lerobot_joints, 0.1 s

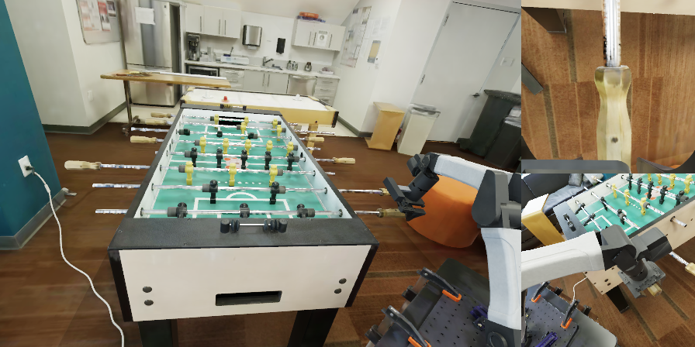R joints -42 131 119 -65 -9 -99, 367 -354 86, 27 -4 -96, 81 -53 25, 60. Camera 162 610 607, 64 -60 -47, -63 -76 11
{"j1.pos": -42.0, "j2.pos": 131.0, "j3.pos": 119.0, "j4.pos": -64.6, "j5.pos": -8.6, "j6.pos": -98.6, "grip.pos": 81}

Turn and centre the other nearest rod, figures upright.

{"j1.pos": -41.0, "j2.pos": 135.9, "j3.pos": 125.3, "j4.pos": -68.1, "j5.pos": -7.2, "j6.pos": -99.4, "grip.pos": 85}
